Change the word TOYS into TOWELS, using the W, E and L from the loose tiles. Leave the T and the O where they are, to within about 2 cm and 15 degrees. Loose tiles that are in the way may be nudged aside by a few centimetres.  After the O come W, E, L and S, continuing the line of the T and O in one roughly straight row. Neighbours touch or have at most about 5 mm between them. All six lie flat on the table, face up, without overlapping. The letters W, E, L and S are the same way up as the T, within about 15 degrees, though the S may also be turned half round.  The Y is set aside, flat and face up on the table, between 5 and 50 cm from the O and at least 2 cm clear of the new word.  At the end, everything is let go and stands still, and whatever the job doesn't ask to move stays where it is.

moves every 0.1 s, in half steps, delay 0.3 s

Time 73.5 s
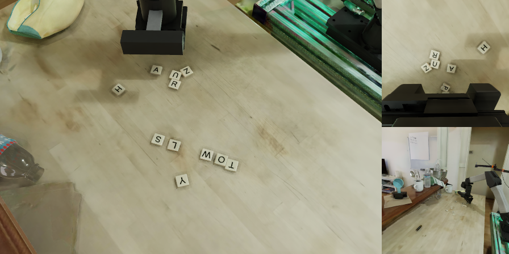C563 R486630366498600493400498498036

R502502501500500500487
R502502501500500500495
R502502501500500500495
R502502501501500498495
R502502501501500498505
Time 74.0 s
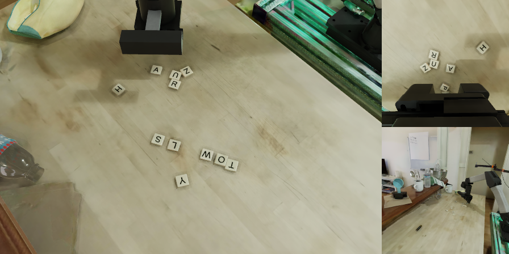C563 R485630366498600493400498497015

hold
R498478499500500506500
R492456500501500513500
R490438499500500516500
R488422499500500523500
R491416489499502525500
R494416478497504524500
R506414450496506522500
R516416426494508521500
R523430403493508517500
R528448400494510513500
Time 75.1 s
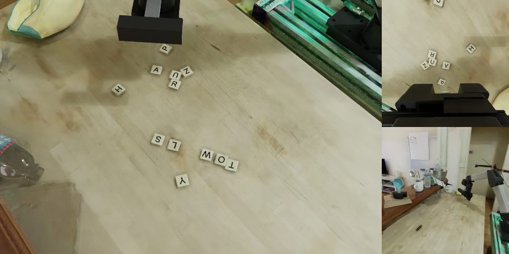C563 R483622365490599493401490498015

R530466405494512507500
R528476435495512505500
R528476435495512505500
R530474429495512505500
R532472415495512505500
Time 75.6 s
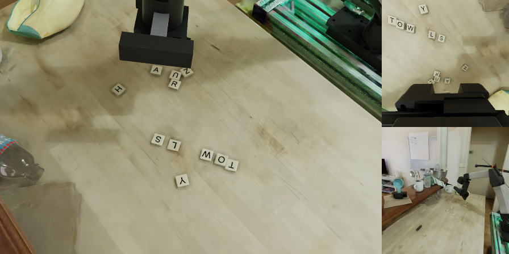C563 R486616348484598490401484500015

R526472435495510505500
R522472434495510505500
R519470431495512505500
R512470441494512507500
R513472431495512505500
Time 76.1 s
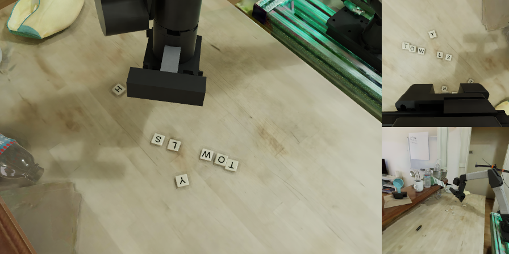C563 R491616333486598488401486504015

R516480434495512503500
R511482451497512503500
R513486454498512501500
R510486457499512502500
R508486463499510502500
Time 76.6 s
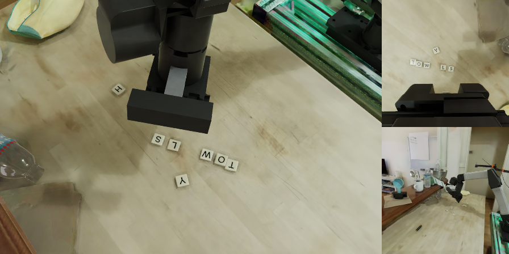C563 R493614323484598486402485509015

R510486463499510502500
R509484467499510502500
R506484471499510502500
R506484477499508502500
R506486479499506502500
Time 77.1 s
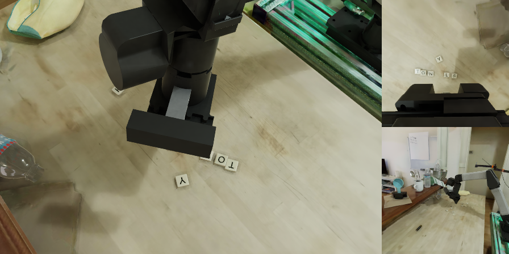C563 R495615316484598486402486514015

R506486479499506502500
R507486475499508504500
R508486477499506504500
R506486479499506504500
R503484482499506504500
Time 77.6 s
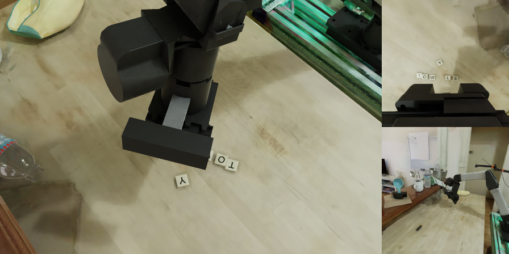C563 R496615313485598486402487518015

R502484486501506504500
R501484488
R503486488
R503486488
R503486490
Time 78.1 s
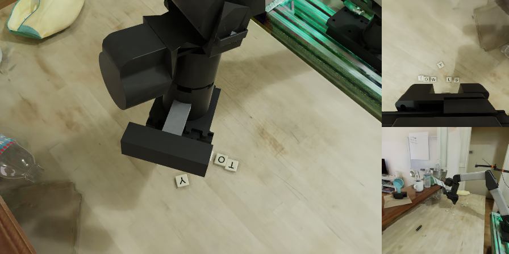C563 R496614311484598486403488521015

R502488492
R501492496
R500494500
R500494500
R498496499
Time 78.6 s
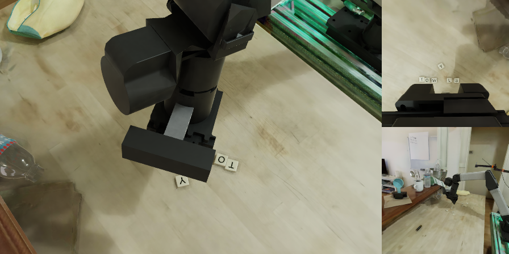C563 R497614310483598486403486521015

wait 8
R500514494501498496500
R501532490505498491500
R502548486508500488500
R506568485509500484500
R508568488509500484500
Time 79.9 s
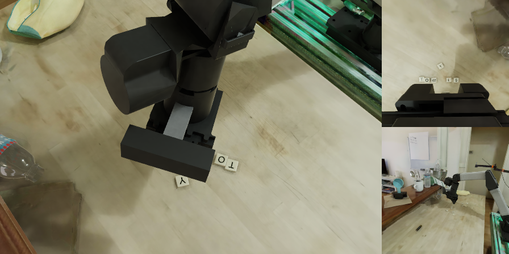C563 R496613309483598487403486522015

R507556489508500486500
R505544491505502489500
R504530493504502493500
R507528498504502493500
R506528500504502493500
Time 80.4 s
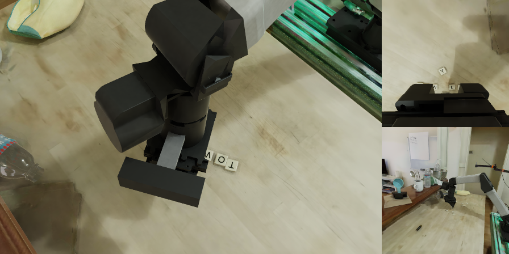C563 R496622307490599491402492520015

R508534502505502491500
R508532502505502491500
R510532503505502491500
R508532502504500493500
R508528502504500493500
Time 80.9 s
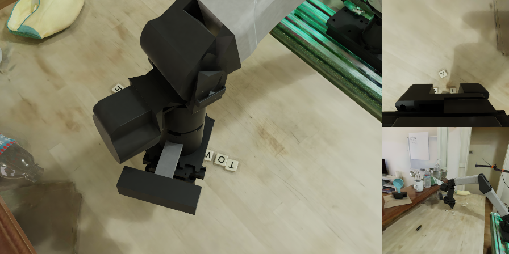C563 R496625306492599493402494520015

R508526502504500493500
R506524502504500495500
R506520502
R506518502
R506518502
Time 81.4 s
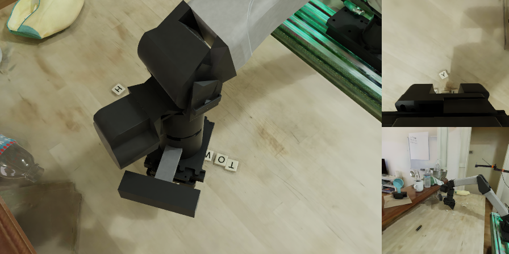C563 R497627306494600494402496520015

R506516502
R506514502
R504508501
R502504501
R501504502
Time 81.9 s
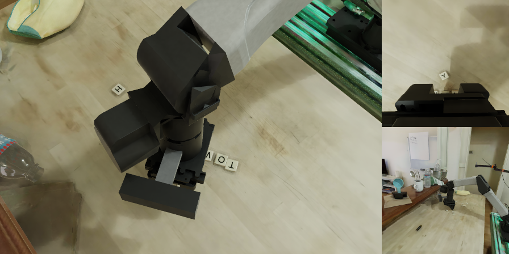C563 R497629306495600495402497520015

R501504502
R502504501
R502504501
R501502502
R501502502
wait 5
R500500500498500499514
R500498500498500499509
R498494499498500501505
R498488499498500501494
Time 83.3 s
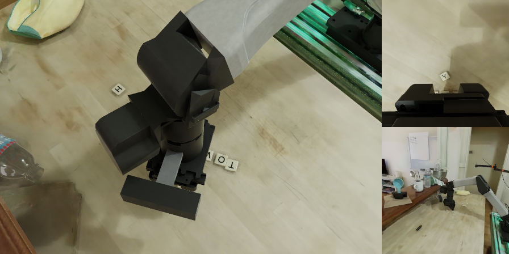C563 R497629307496600496402497520017

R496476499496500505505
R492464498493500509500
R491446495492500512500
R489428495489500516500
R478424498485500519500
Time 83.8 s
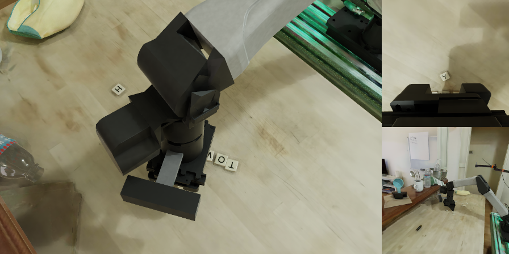C563 R498630307496600496402497521022

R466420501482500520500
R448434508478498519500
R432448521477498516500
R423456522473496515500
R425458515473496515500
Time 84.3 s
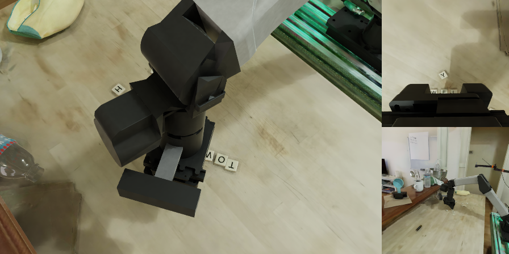C563 R496626306492599492403494521023

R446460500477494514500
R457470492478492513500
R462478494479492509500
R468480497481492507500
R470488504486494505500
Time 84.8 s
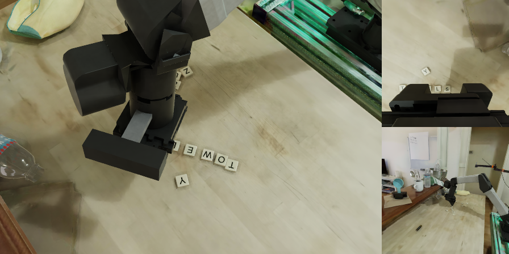C563 R485624311486597480403491524023

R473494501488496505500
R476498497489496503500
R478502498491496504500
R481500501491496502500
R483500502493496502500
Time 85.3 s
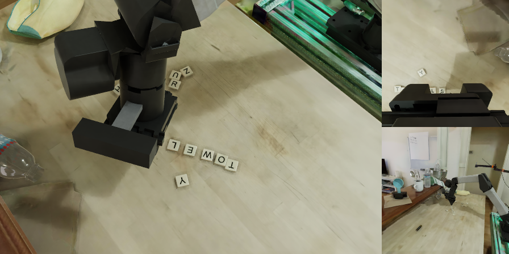C563 R481624312485595474403491523023

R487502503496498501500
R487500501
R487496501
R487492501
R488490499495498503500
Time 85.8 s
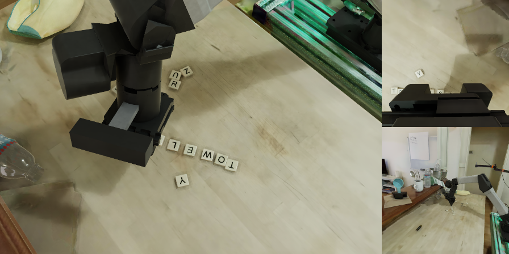C563 R480627312486595472403493523023

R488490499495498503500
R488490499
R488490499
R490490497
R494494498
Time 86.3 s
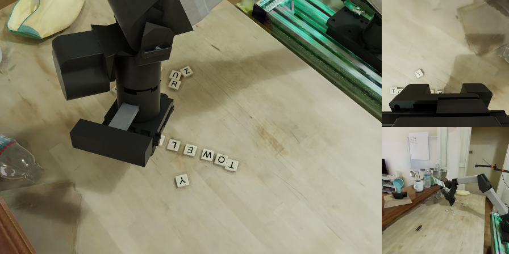C563 R480627312487595471403493522023

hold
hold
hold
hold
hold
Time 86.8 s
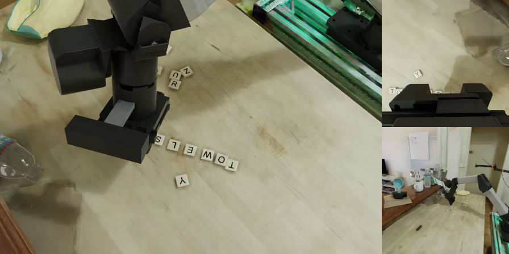C563 R479626312485594470403492522023

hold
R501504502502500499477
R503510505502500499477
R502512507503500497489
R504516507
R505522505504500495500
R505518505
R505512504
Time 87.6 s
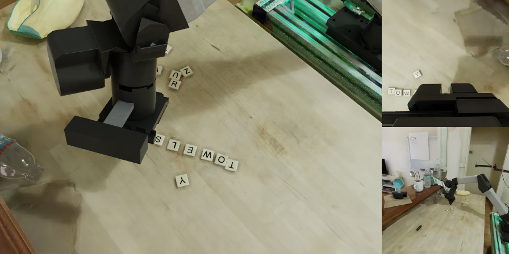C563 R478627312486594470403492522000

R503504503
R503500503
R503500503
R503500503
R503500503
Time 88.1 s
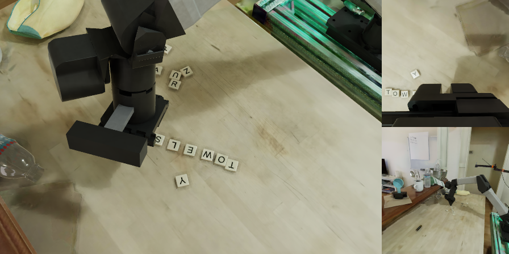C563 R479629312488595471403494522000

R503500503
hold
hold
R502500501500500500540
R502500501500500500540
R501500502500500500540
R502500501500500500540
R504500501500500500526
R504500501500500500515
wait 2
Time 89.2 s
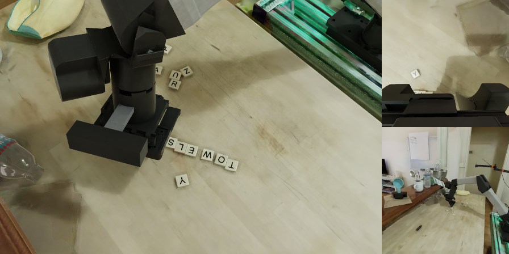C563 R479629312488595471403494522067

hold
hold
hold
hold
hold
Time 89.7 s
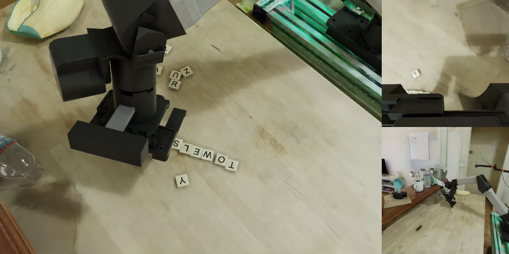C563 R479629312488595471403494522074

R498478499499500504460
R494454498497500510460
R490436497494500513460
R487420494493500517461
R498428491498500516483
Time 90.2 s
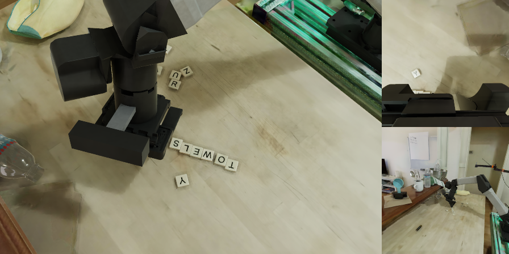C563 R479629313488595471403494522049

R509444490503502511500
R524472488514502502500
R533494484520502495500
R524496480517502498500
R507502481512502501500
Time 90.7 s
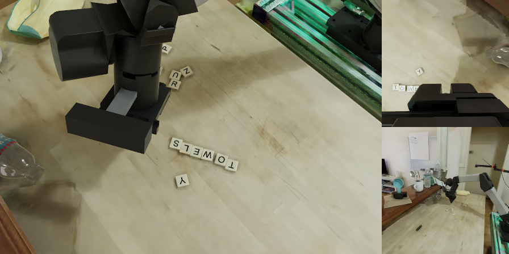C563 R480622313483594471403489522000

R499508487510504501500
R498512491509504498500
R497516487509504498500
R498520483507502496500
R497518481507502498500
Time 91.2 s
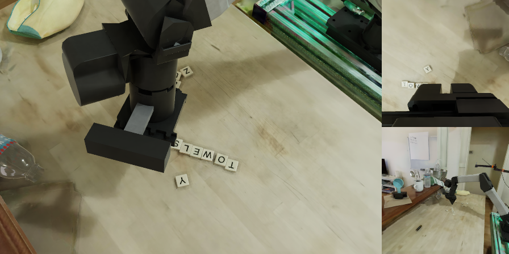C563 R486622312487597480402491520000

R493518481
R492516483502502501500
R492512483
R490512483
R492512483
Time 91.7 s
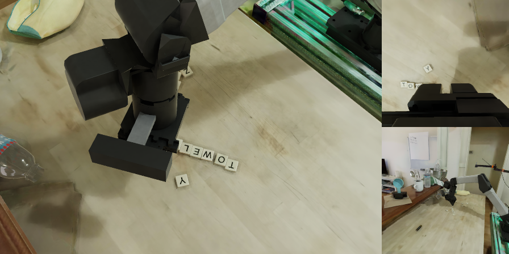C563 R487625313490598485402493520000

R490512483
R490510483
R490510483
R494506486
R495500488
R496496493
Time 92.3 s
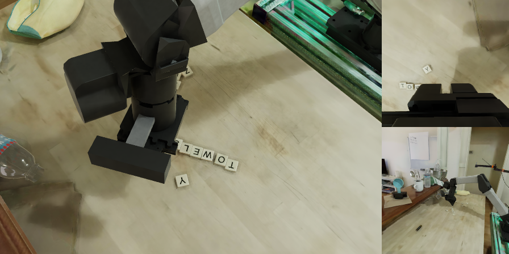C563 R487626312490598486402493521000

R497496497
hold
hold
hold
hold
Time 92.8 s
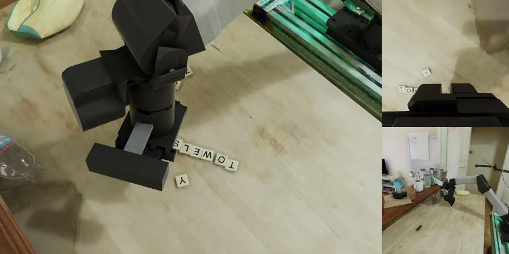C563 R486626311490598485403493521000

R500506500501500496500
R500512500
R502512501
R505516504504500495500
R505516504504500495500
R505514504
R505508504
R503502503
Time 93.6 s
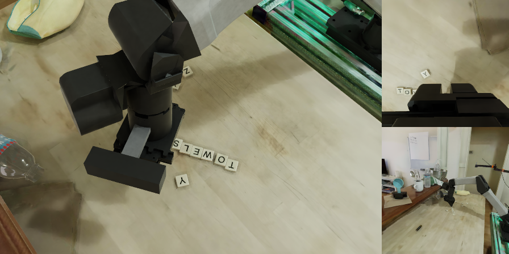C563 R485628310491599486402494521000

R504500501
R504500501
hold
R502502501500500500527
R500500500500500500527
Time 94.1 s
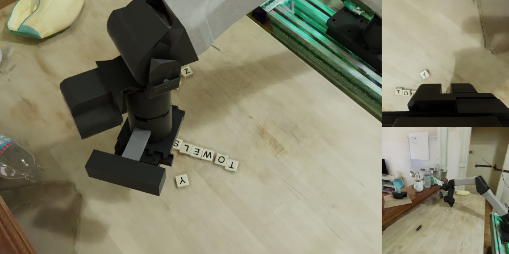C563 R486629311492599487402495521000

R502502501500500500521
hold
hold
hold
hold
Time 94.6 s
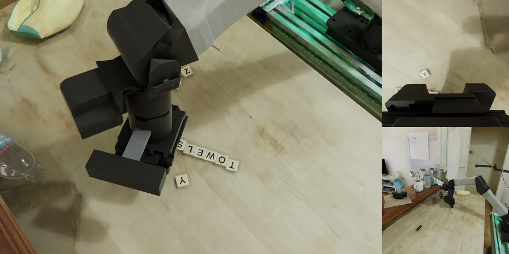C563 R486629311492599487402495521027

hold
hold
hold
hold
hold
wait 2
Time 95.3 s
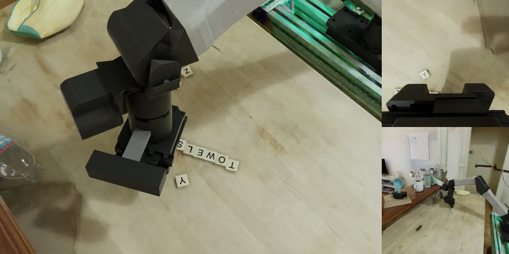C563 R486629311492599487402495521027

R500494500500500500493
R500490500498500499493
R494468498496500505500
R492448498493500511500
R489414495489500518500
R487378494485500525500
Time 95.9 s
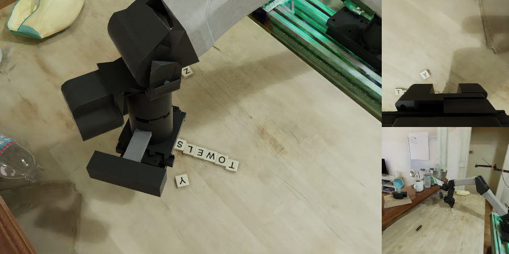C563 R486630311492599487402495521018

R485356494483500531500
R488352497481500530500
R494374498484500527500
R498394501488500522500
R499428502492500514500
